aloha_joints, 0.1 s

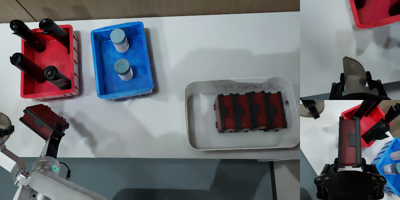R joints 82 5 -98 -75 84 46 -32, 535 133 172, 61 30 -74, 75 -53 40, 46. L joints -94 46 119 -71 -127 41 20, 556 327 108, 32 -6 -94, -5 -100 5, 45. Camera 459 -194 861, 25 10 -96, 4 -100 -9
[-1.648, 0.800, 2.069, -1.240, -2.219, 0.723, 0.343, 0.64, 1.428, 0.081, -1.703, -1.314, 1.471, 0.804, -0.560, 0.65]

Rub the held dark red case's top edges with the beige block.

[-1.696, 0.891, 2.036, -1.403, -2.290, 0.620, 0.462, 0.58, 1.446, 0.128, -1.770, -1.417, 1.384, 0.792, -0.617, 0.00]
